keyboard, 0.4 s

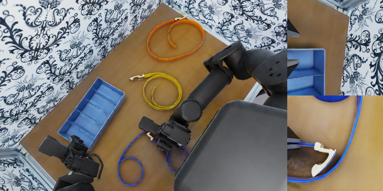R 78 798 9, -14 98 -16, 46 21 86, 4. L -303 723 10, -55 77 33, 52 0 85, 41. Camera 840, 0 96 29, 100 0 0

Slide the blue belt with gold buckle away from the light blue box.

R> d74 w46 i3 e1 x4 L> x1
